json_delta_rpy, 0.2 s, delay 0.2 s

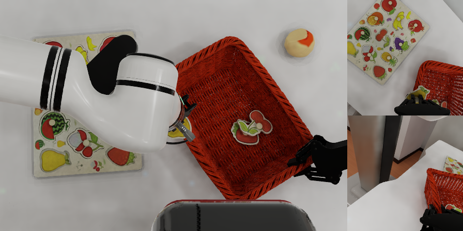R 174 -174 80, -19 72 -67, 81 51 31, 14. L 246 49 139, 2 -9 -100, 66 -74 8, 11. Camera 139 39 851, 17 2 -99, 1 -100 -2

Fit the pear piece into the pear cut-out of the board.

{"right": {"grip": 0.16}, "left": {"position": {"x": -1.9, "y": 25.2, "z": -3.8}, "rotation": {"roll": 0.5, "pitch": -0.3, "yaw": -8.0}, "grip": 0.00}}
